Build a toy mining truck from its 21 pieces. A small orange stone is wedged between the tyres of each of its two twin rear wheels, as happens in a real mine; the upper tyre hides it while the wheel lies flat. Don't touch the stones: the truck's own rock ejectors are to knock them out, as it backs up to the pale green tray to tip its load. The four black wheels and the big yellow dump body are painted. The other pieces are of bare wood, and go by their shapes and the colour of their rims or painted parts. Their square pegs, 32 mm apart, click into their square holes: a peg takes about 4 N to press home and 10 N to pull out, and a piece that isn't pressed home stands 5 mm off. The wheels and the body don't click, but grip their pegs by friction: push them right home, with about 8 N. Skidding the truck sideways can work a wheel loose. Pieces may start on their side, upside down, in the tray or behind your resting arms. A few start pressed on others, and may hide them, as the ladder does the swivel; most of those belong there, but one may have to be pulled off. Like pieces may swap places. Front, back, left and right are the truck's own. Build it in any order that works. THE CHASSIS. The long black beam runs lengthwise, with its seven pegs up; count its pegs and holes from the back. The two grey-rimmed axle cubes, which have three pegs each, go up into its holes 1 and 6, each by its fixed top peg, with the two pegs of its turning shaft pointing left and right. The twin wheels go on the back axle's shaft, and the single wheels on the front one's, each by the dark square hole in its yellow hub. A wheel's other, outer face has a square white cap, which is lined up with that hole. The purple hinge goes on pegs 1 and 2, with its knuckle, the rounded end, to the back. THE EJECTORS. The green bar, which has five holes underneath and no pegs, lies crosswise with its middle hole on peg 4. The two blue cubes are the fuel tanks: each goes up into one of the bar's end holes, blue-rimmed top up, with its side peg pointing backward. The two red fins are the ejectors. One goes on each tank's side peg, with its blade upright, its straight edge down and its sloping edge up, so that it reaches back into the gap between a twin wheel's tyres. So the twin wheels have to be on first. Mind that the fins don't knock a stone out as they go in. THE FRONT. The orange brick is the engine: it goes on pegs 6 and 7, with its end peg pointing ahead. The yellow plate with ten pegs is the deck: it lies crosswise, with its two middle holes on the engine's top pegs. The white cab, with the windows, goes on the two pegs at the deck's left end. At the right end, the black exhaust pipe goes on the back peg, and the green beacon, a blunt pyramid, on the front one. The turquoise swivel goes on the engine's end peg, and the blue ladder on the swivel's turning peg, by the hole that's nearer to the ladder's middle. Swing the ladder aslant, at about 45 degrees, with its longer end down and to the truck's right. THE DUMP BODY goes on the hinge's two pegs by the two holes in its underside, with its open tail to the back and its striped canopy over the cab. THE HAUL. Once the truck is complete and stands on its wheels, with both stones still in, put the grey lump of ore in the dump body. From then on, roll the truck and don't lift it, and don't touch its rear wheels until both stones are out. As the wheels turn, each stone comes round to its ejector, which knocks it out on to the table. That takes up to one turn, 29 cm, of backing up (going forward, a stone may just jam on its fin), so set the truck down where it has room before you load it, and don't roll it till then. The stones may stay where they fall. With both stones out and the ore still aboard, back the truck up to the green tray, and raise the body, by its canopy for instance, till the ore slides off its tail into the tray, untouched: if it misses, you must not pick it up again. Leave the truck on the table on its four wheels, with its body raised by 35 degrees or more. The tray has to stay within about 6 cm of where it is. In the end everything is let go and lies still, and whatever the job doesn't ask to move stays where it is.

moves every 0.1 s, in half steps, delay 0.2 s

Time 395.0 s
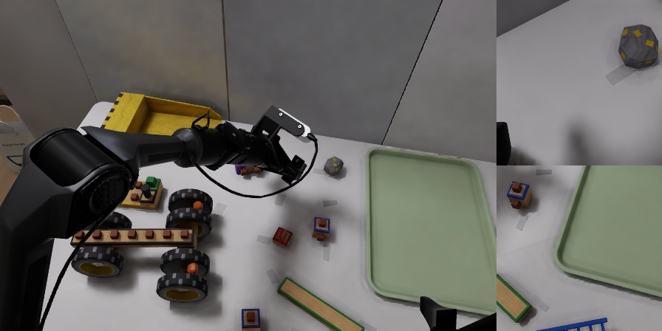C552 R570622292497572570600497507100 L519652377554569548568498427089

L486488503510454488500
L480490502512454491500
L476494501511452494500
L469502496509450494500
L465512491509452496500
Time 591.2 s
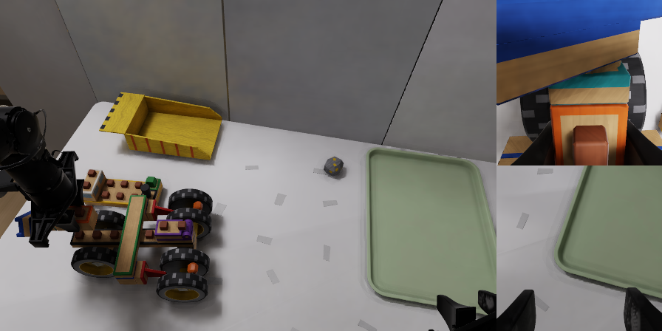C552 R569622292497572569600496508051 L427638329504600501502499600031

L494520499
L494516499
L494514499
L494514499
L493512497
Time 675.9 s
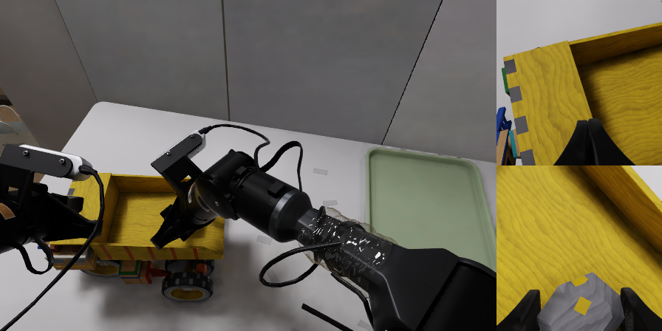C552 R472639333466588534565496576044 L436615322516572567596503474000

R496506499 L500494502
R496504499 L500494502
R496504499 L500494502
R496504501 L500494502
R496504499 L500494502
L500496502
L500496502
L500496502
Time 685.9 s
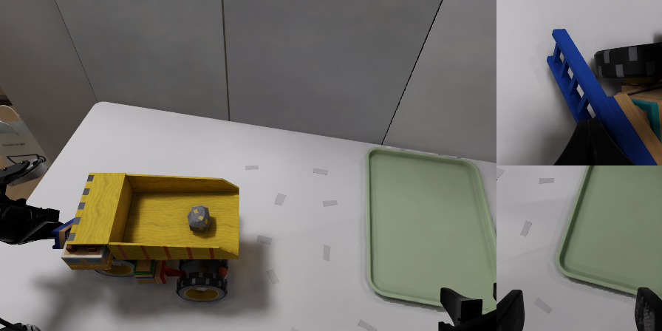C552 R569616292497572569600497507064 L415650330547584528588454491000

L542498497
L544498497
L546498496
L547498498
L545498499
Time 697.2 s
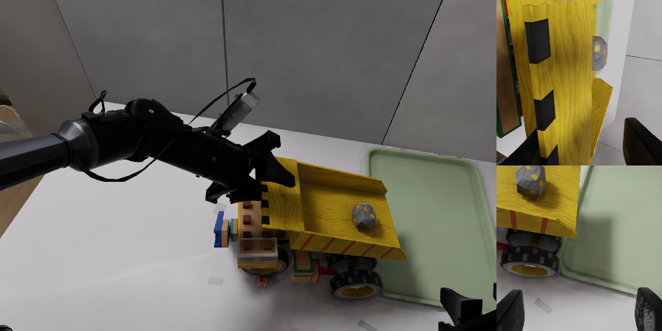C552 R569616292497572569600497507064 L512616330581559498559419499040

L531456502502498508500
L533460503502498508500
L535464503500498508500
L537466500500498508500
L539468500500498510500
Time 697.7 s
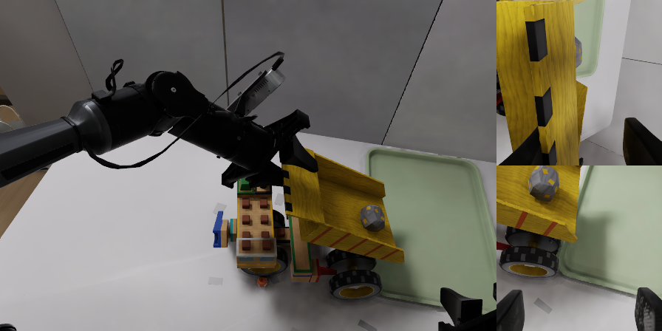C552 R569616292497572569600497507064 L519607330578563499563422499040

L539470500500498510500
L539472500500498510500
L539474500500498508500
L539476500502498508500
L535478501501498506500
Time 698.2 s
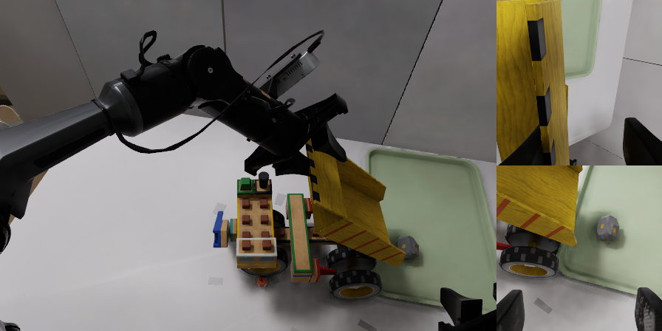C552 R569616292497572569600497507064 L528601330574568499568426499040

L523484501
L519488502501498504500
L519488502
L519486502501498504500
L516488501
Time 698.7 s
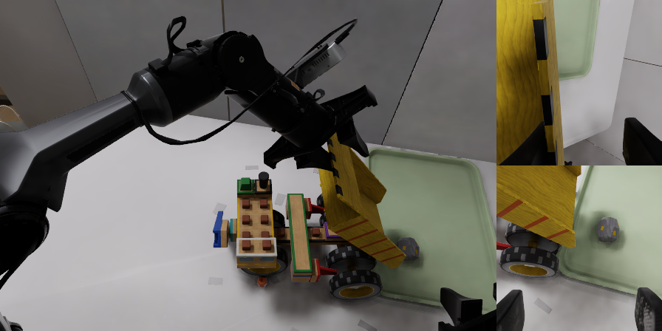C552 R569616292497572569600497507064 L534598330571570498570429499040

L515488501503496504500
L513488501
L513488501
L513488501502498502500
L509488502
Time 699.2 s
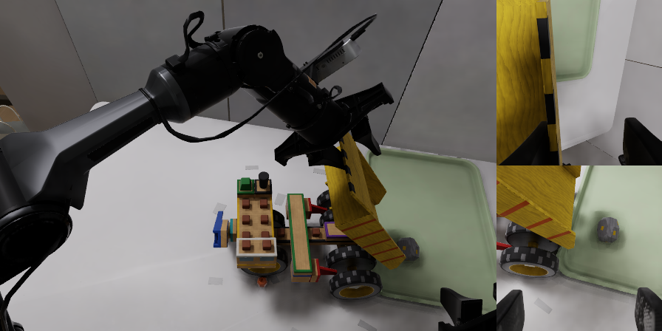C552 R569616292497572569600497507064 L537597330569572499572431499040

L505490503
L500492502
L500492502
L501492504
L501490504
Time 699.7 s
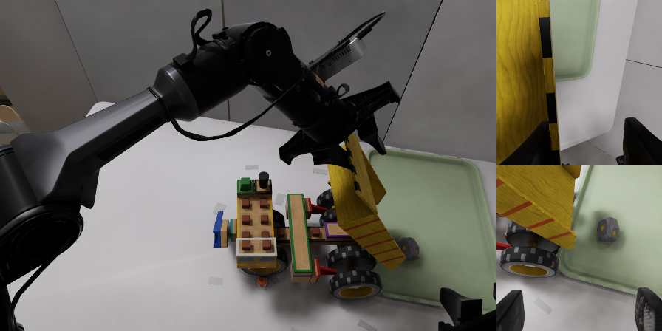C552 R569616292497572569600497507064 L539597330568573498573432499040

L500492502
L500492502
L500492502
L500492502
L500492502
L501492504
L499492504
L499492504
L501492504
L501492504
L501492504
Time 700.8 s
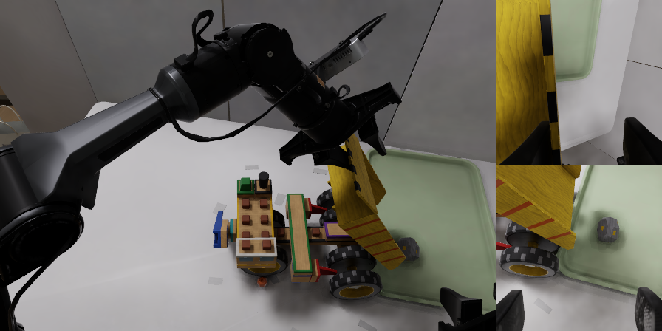C552 R569616292497572569600497507064 L539597330568573499573432499040

L486488503
L474484501500500500500
L449470501
L433458500502502502500
L417464503511502504500
L409472505518502506500
L413484504522500508500
L409496507526500509500
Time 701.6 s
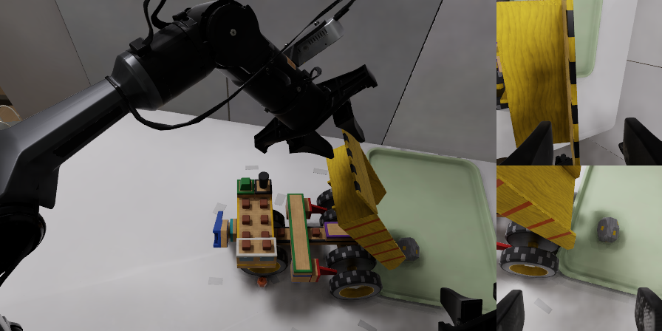C552 R569616292497572569600497507064 L530591330568573501573432498040

L408502507529502510500
L410502509531502510500
L409504505531502512500
L409508503531502512500
L410512501532502514500
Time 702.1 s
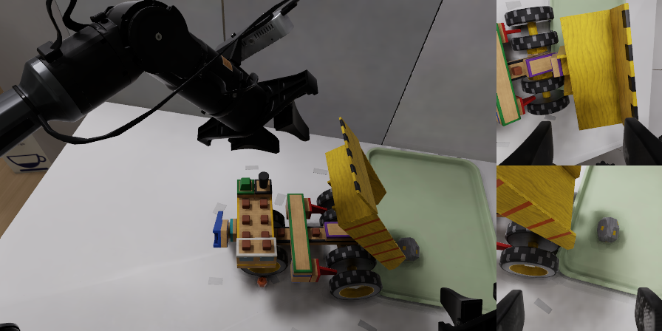C552 R569616292497572569600497507064 L512589330564576512577438486040

L410516499532502514500
L411520496532502514500
L411522494530502514500
L414526491530504516500
L414528490530504518500
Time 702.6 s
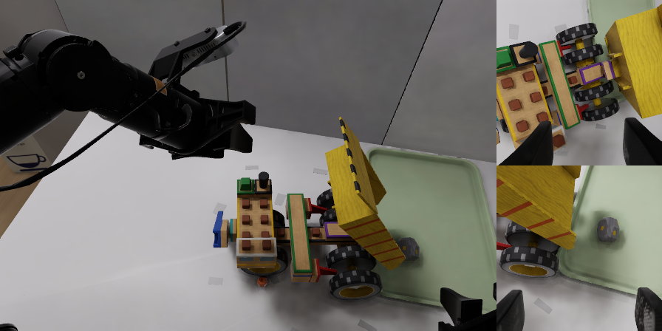C552 R569616292497572569600497507064 L492591328557577528582450472040

L416530489528504519500
L418534489528504519500
L419538486528506519500
L423540485526506519500
L425544483527506521500
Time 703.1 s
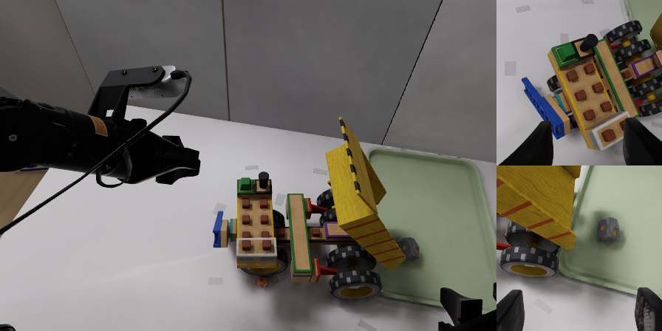C552 R569616292497572569600497507064 L475597324549576541586466461040

L427546483527506521500
L438540487523504520500
L447536489520504518500
L453532491517504515500
L459532490515504513500
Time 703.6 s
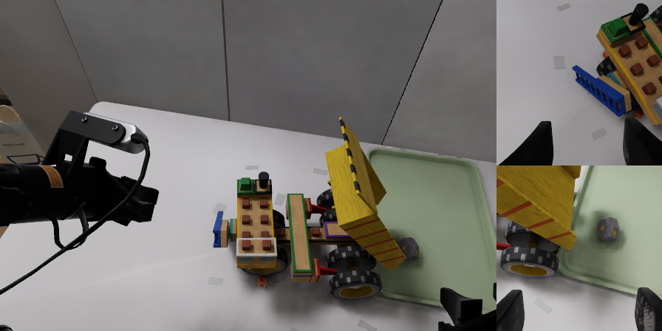C552 R569616292497572569600497507064 L461606320542575552587484453040

L472522494510502510500
L479520496508502509500
L479518498508502509500
L481518496508502507500
L483518495508502507500
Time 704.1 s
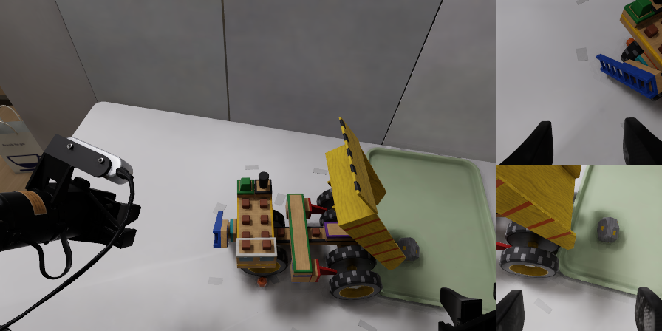C552 R569616292497572569600497507064 L455611318538573557586495450040

L485514497505500505500
L485514499505500505500
L485514499506502507500
L485516497506502507500
L489510498505500505500
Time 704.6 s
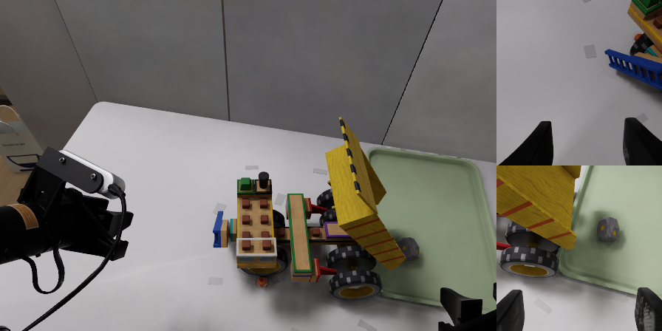C552 R569616292497572569600497507064 L452613317536572560586499449040

L492506502
L496504503
L498504500
L498504500
L498504500
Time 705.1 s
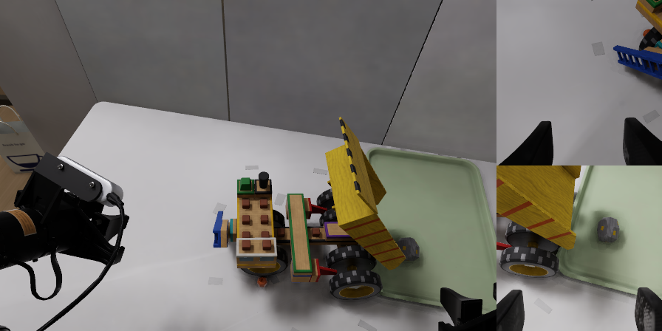C552 R569616292497572569600497507064 L450614317535571561586503448040

L498504500
L498504500
L498504500
L498504500
L498504500
L498504500
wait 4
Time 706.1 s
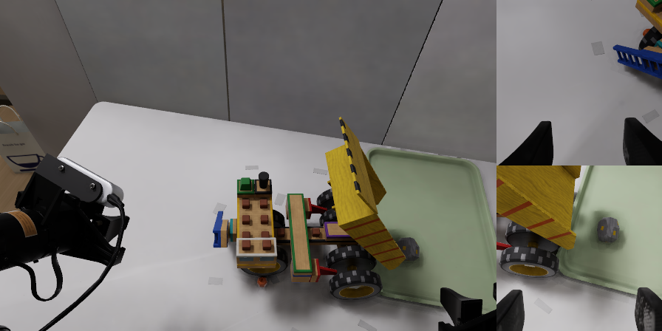C552 R569616292497572569600497507064 L450614317535571561586503448040

hold
hold
hold
hold
hold
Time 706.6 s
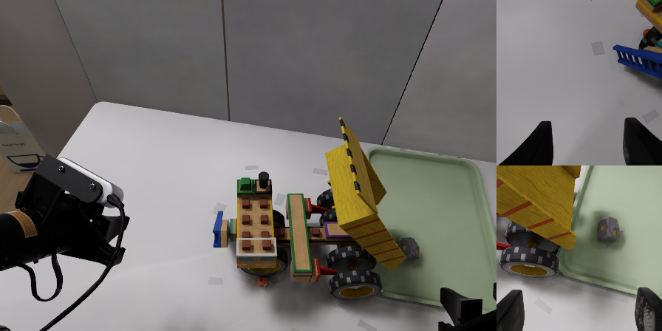C552 R569616292497572569600497507064 L450614317535571561586503448040

hold
hold
hold
hold
hold
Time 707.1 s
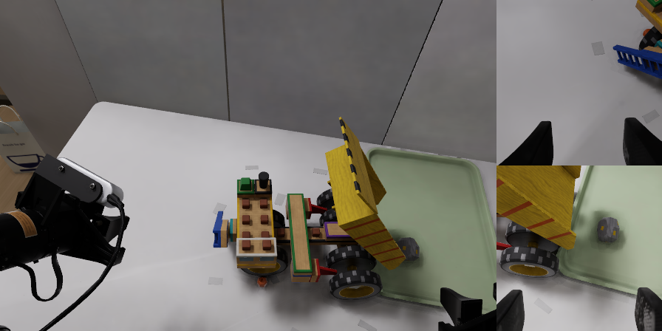C552 R569616292497572569600497507064 L450614317535571561586503448040

done
